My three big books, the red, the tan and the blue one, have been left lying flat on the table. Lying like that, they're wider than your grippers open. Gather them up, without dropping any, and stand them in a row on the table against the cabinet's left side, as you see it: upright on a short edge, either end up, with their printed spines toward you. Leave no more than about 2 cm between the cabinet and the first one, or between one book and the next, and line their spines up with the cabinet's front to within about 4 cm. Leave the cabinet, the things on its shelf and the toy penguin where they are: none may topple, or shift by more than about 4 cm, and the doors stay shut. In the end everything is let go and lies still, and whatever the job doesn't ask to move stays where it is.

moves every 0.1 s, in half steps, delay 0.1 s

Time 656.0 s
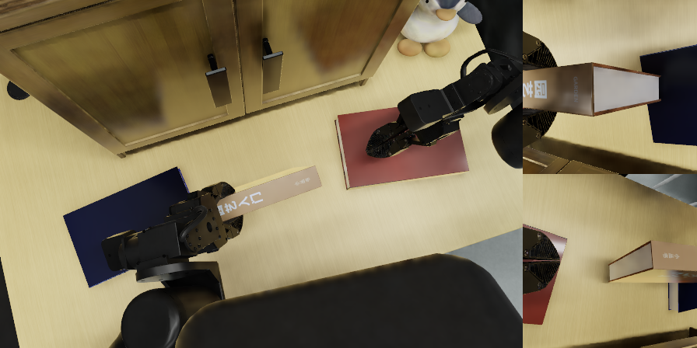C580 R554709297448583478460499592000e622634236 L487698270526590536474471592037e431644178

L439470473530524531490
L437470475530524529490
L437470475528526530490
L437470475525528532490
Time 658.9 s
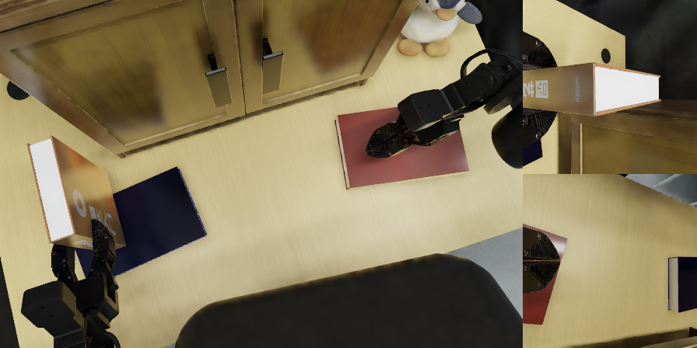C580 R554709297448583478460499592000e622634236 L429689260473550582595501531037e398603168

L503496503
L501498503
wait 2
R492502497 L494500530
R483504494503500499500 L489500559
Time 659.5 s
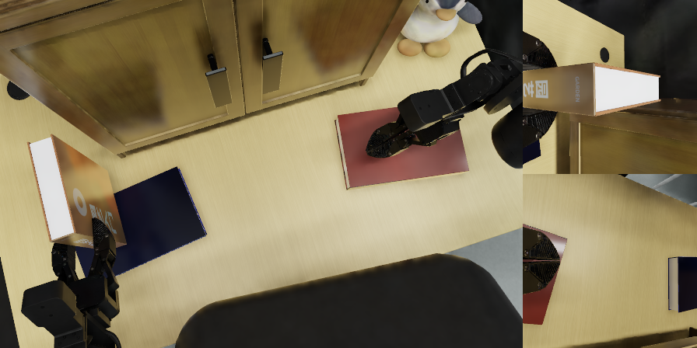C580 R554709297448583478460500592000e622634235 L430690262474551582595500531037e398604168

R481504494 L485494565500500500490
R463506484504498501500 L484492566
R447510480508500501500 L485498571
R451508477506500502500 L486496561
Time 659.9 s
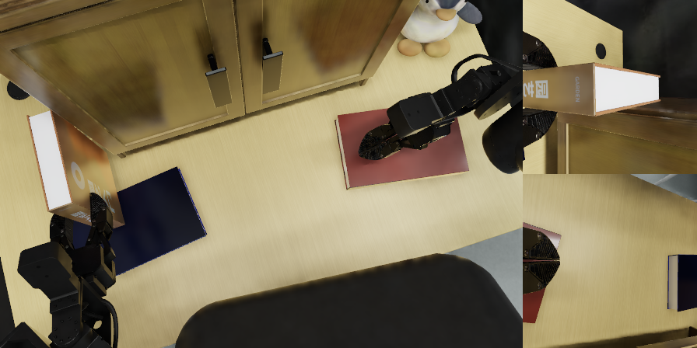C580 R547711295449584482461496592000e620636234 L428690275474552581595500530037e399608171

R447510474506498502500 L482496555
R439514475510498501500 L483502558
R445508475506498502500 L487498546
R447508476506500502500 L487498544
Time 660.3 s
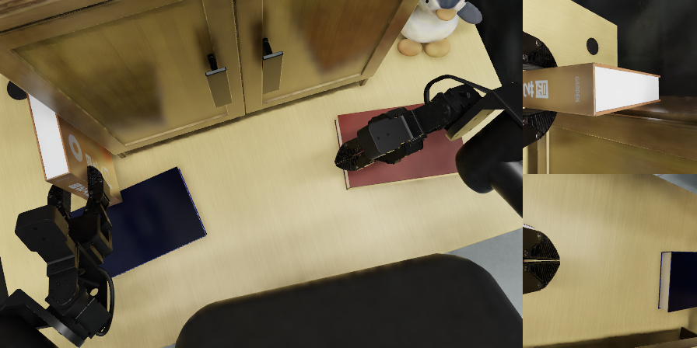C580 R537713290448584485460491591000e617639230 L425690285474551582595500530037e400613173

R440510478510500501500 L487506544
R446508473506498502500 L488502536
R446508473506498502500 L488506530
R438510477510500501500 L491520527
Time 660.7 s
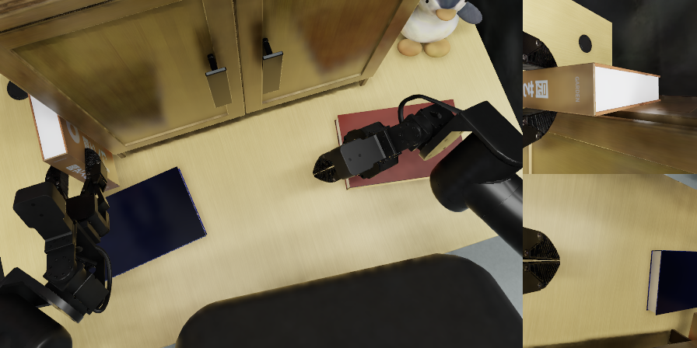C580 R528715287448585491460485591000e612641227 L424691292474551582595500530037e402618175

R444506477506498502500 L494520519e517526499
R447506476506498502500 L495528509e520526496
R439510480510500501500 L496538501
R444506477508500503500 L495536496
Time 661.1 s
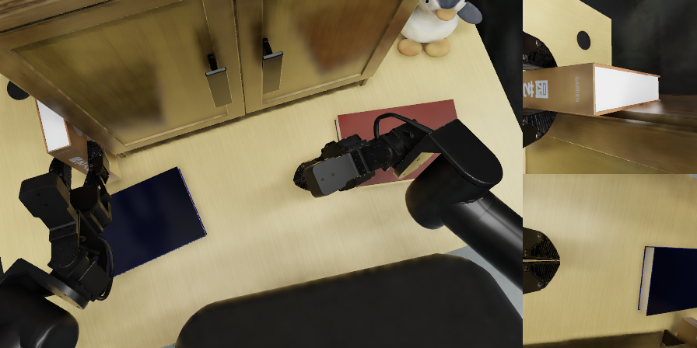C580 R517718283448585496460480589000e607644224 L423697295474551582595500530037e405622176

R444506477506500502500 L499526497
R437510479510500501500 L501522498
R444506477508498503500 L500516500
R449508477506498502500 L500506500498500499517
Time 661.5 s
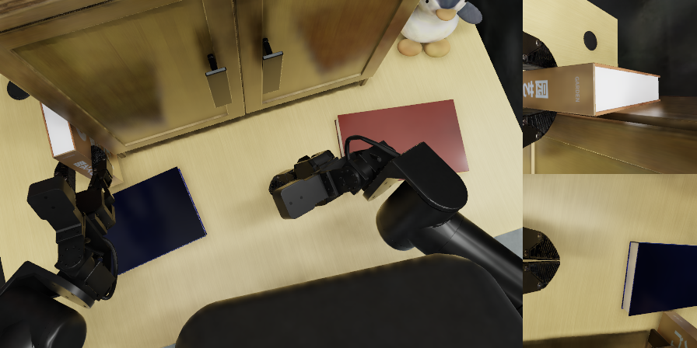C580 R506719278447585500460474588000e601647221 L423701294474551582595500531037e407625176

R439510480510500501500 L499500502500500500517
R444506477506498502500 L500500500500500500515
R444506477506498502500 L500510494496500499507
R441510482510500501500 L501512492
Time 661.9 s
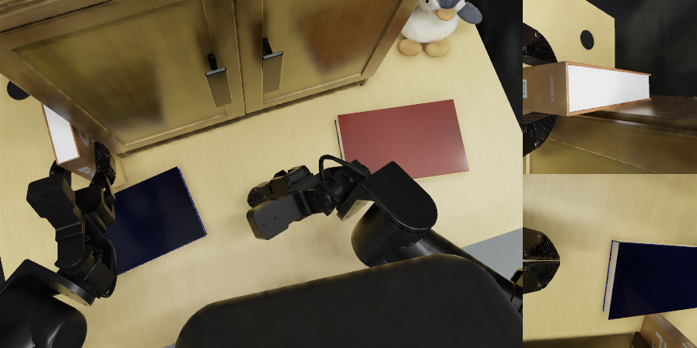C580 R497721276447585506460469586000e595649219 L423700295474550582595500531052e407625176

R446506478506500502500 L500508494
R452506480506500502500e481508513 L509508467
R448508485510500501500e480508516 L518510441
R454506480506496500500 L528516423
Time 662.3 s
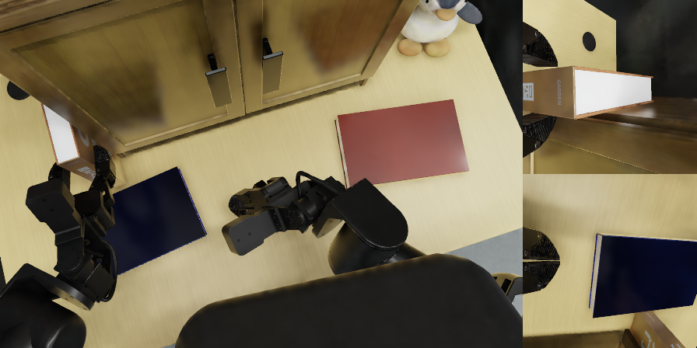C580 R486723272446584511461464585000e590650219 L424700290473550582595500531052e407624174

R467502485 L530514422e508484458
R485500499 L518540453498500499463e525514470
R494498500e506500519 L503564484500498500463
R497498503e511500523 L496574501500498500471
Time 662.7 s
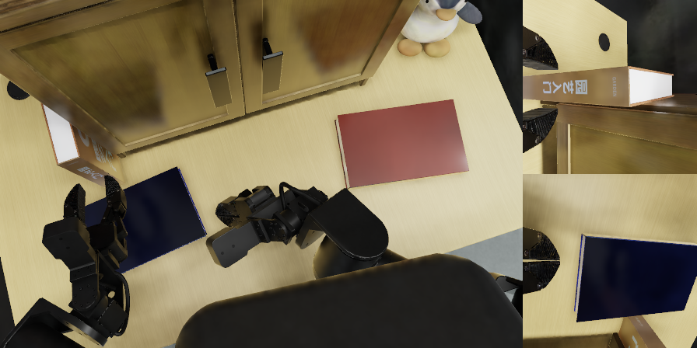C580 R482724270446584511460464584000e588651220 L427707281474550582595500530027e410625169

R497498503 L497574503500500500488
R495496503 L491544520
L486516535
L485498546
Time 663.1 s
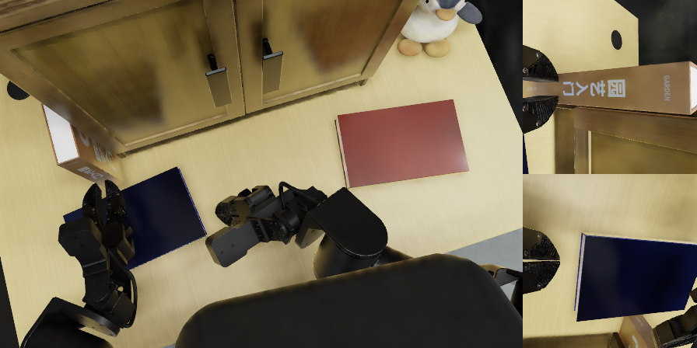C580 R482724270446584511460463584000e589651223 L426717284474550582595500530016e416632171

Re509500518 L485498539e510516514
Re512500521 L487496534e511514510
L489496520
L492498516
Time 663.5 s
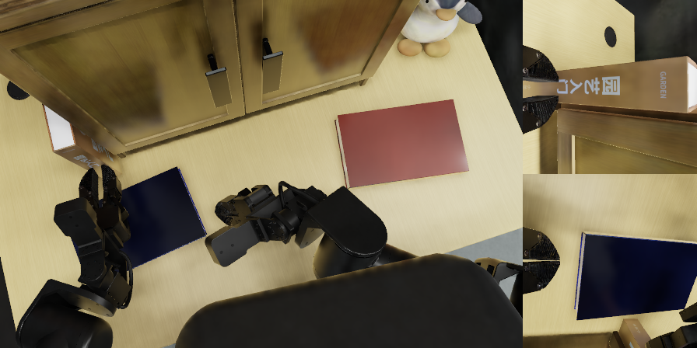C580 R482724270446584511460463584000e590651224 L425717290474550582595500530016e417634173

L492498518
L492498518
L492496516
Re509498516 L493498515
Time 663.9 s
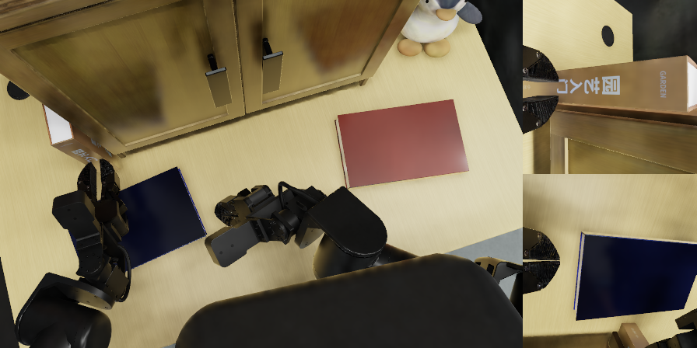C580 R482724270446584511460463584000e590651225 L424717293474550582595500530016e418635175

Re509498518 L492498516
L492498516
L494498511
L496498507
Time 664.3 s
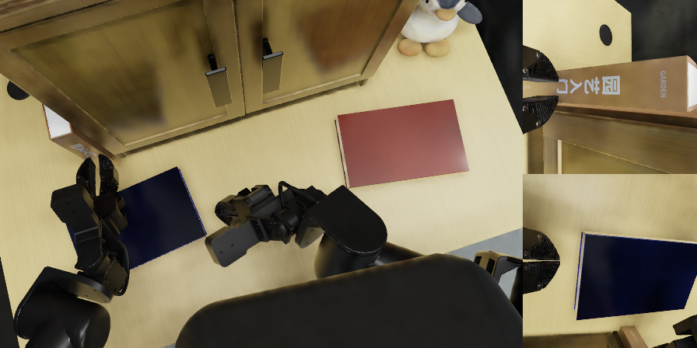C580 R482724270446584511460463584000e591651227 L423717295474550582595500530016e418635176

L497498503
L497498503
L497498501
hold
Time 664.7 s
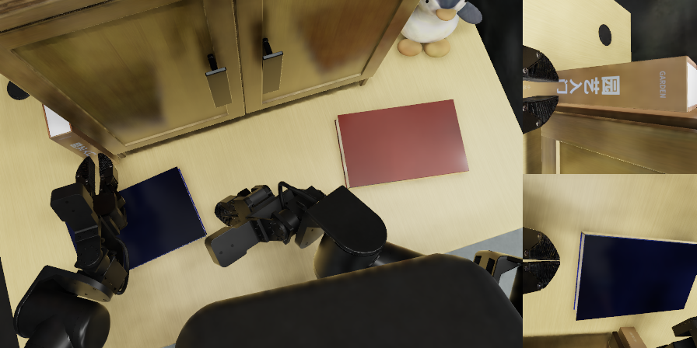C580 R482724270446584511460463584000e591651227 L423717295474550582595500530016e418635176

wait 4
L504498489
L508498477
L516498444501498498500
L524500422
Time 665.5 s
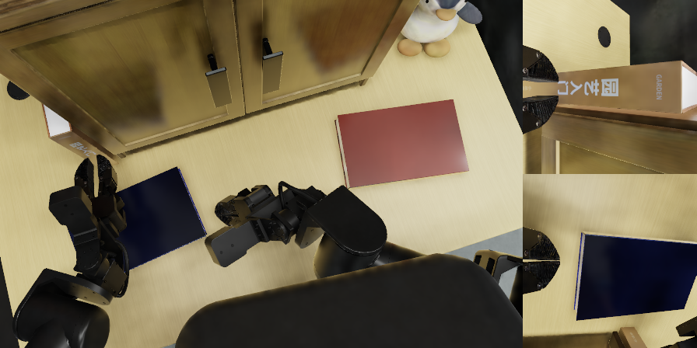C580 R482724270446584511460463584000e591651227 L423715292473549583595500531016e417634173

L512508420492488479484
L498512430489478463484
L484506442491472457490e494472460
L484510442492470455500e496470461
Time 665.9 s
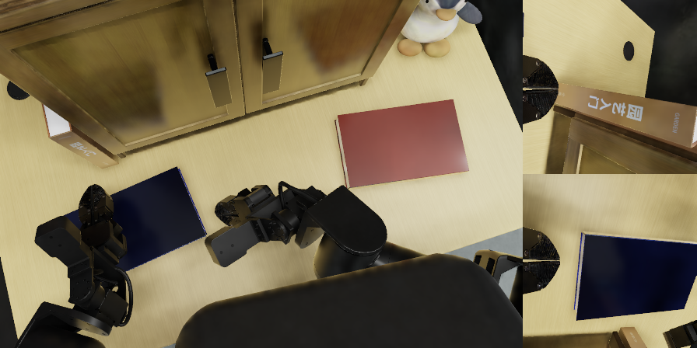C580 R482724270446584511460463584000e591651227 L423716278474559576587481545000e415628166

L479510442490470454500
L479510442490470454500
L478508444492470455500
L481510443490470454500
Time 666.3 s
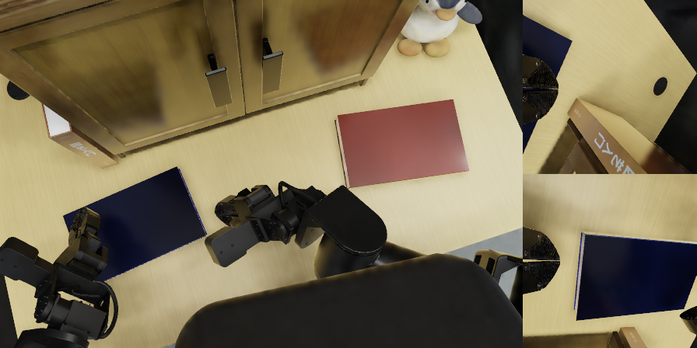C580 R482724270446584511460463584000e591651227 L419718267481572567564458564000e412621160

L479510442490470454500
L478508446492470455500e484456478
L479510442490470454500e488456479
L477508442490470454500
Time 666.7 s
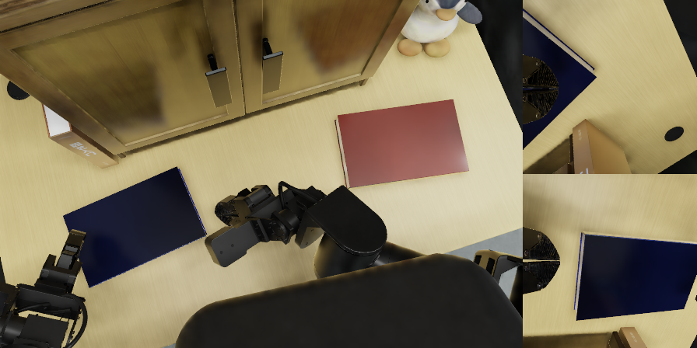C580 R482724270446584511460463584000e591651227 L415720256494581558529446579000e408612157

L475508443489470456500
L473512441487470456500
L473512441489470456500
L471512442489470456500
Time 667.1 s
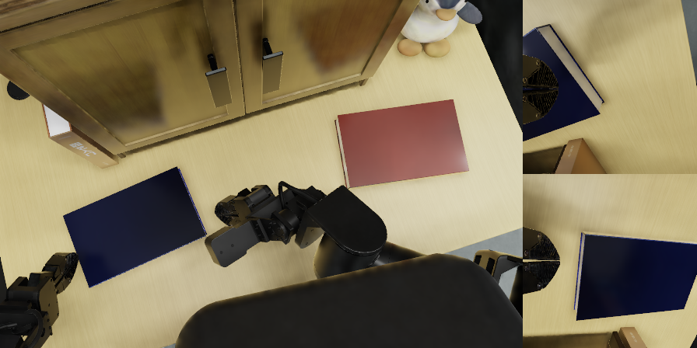C580 R482724270446584511460463584000e591651227 L411721246510584553492447585000e406605155

L472512444490472461500
L474510451490476465500
L483510463493484477500
L487508475496490488500e519518487
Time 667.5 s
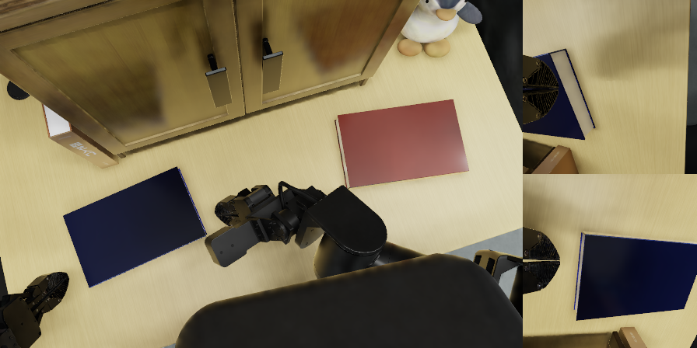C580 R482724270446584511460463584000e591651227 L407723237522583551466457584000e406604154

L497504489498496493500e519518487
L497504497
hold
L501502496
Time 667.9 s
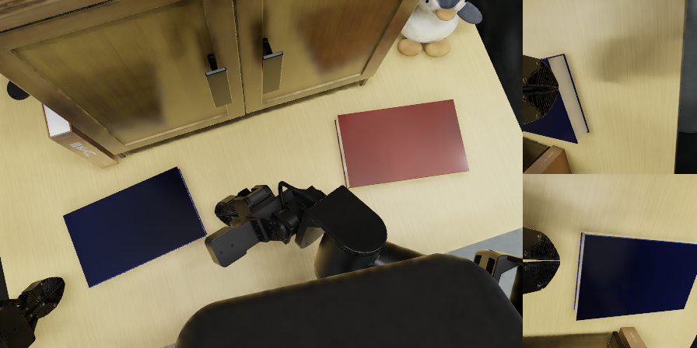C580 R482724270446584511460463584000e591651227 L406723237523582552463458583000e408606153

L504504493
L504504493
L502502494
L501502496
L501502496
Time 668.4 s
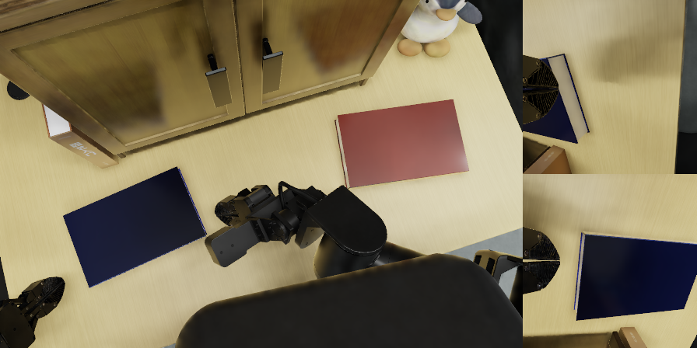C580 R482724270446584511460463584000e591651227 L406723236524582551463459583000e408606153

hold
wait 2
R488518492502504501500 L502520501
R475536485502506501500 L504540501
R481544481 L506544506
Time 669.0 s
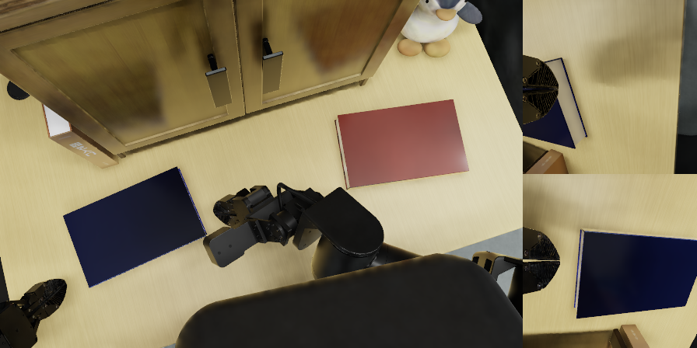C580 R479727270446583513462462584000e589651226 L407728235524583551463460584000e409609154

R491542489 L506538508e523546506
R496540494 L506536508e526544504
R491536495e489502520 L505534510
R489532494e489502522 L508528513
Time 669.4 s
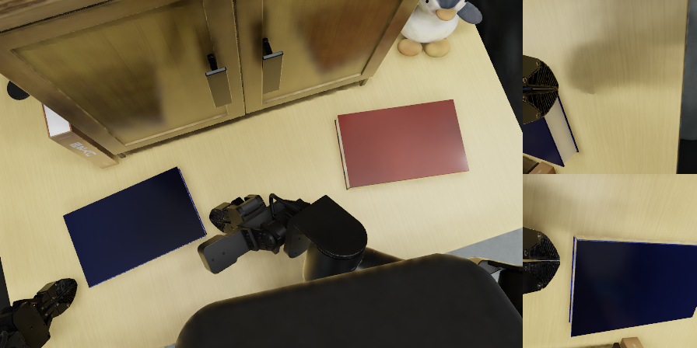C580 R478734268446583513463462585000e585652226 L408736236524583550463460584000e412616155

R489528494 L512522515
R484518492 L516512514
R477508488 L518506515
R475502487 L522500516
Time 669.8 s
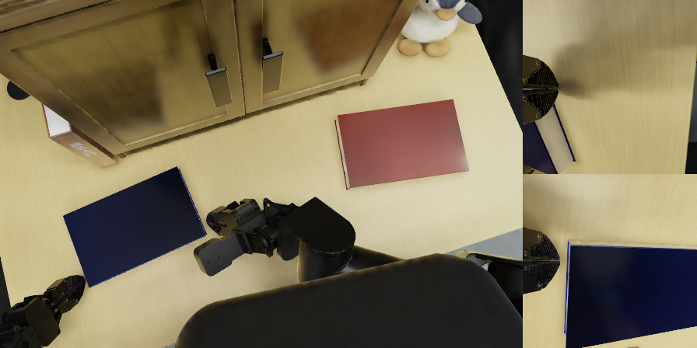C580 R475738266446583513462463585000e583653229 L411739237524583551463460584000e414620157

R476500490e484502516 L526498517
R484500492e492502516 L517498512
R484496491 L518496510
R492480487494498500500 L523480508496500494500
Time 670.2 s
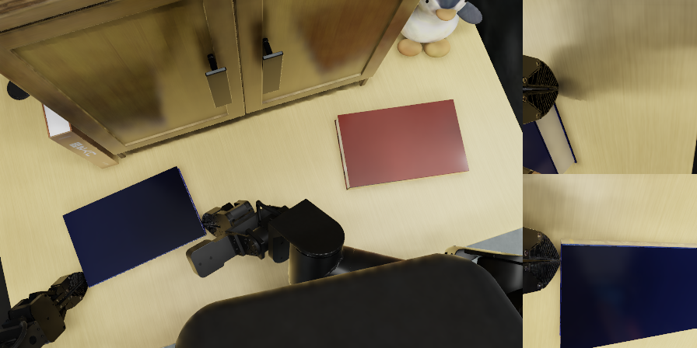C580 R474739267448584514463462585000e581653230 L412739238522584550463460584000e414619156

R499464485488498498500 L528466505492500493500
R504444489484498497500 L535446508489502490500
R509434492482498496500 L542436508485502489500
R512428496482498498500e520496530 L547432511483502488500e502480482
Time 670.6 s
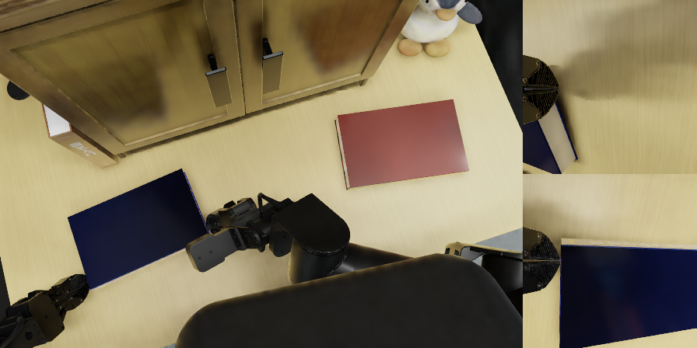C580 R478732265453588504461474588000e583653232 L416732237526588540460472587000e413615154

R518430496480498497500e520494534 L551434513484502486500e511494480
R523434495479498499500 L554436516484502486500
R523436495475498504500 L555436518484502486500
R534438499474498508500 L565436520486502485500e519516494
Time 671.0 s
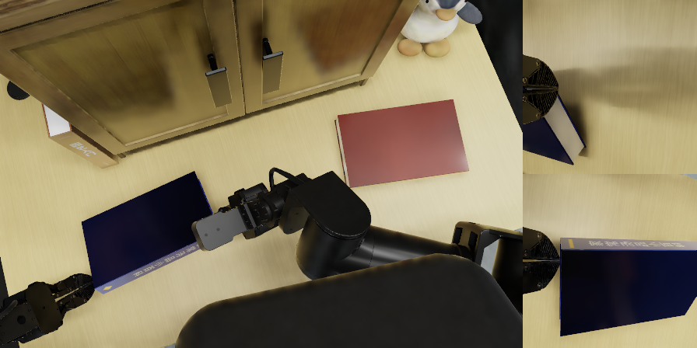C580 R485721265455589490460490591000e589651237 L423721236533591525458490590000e413614151

R541440503477498511500 L571438520489502484500e530530491
R530448518482498517500 L554444539496500486500
R513456532483498520500 L534450558502502488500
R490470549490498518500 L509464568503504491500e512548534
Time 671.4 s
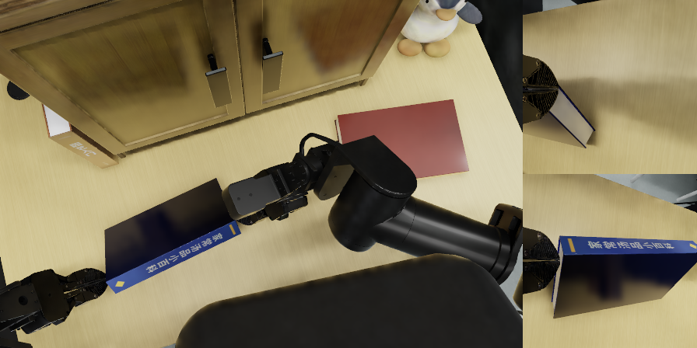C580 R493712269448582477460500592000e596649241 L431712240540590518458501591000e416618153

R476484553493498515500 L496478568504504493500e520558536
R472490547496500513500 L491486566508500494500
R480492527497500508500 L499490542506500496500
R483496520498500506500 L503496530
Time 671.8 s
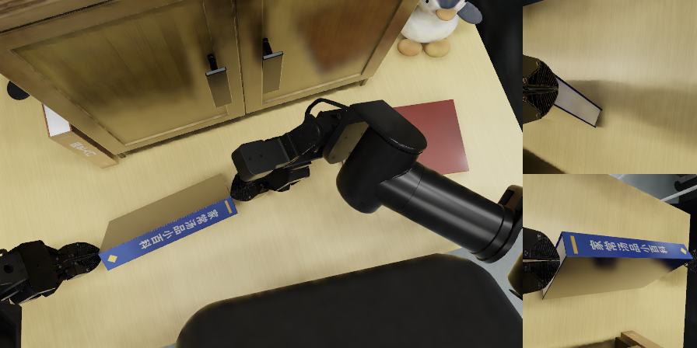C580 R490710278442577475460500592000e595648245 L428710250542589519458500591000e417625159

R481498519 L503498528e514530521
R480498521 L501498530e516532522
R482496517498500506500 L501498528
R484496511 L503498524
